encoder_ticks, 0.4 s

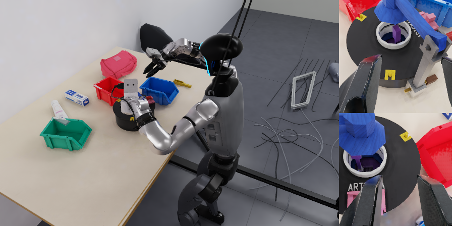R joints -88 -60 45 7 62 56 33, 378 -55 206, 47 66 -59, 85 -53 9, 26. L joints -43 78 2 -14 -63 56 -45, 296 145 220, 49 -73 -48, -83 -56 1, 46. Camera -285 827 881, 40 -66 -64, -85 -52 0
1045,1366,2565,2127,2750,2683,2425,26,1559,2937,2066,1890,1326,2680,1540,46

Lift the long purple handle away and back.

1045,1366,2565,2127,2750,2683,2425,27,1577,2966,2069,1904,1347,2658,1495,47
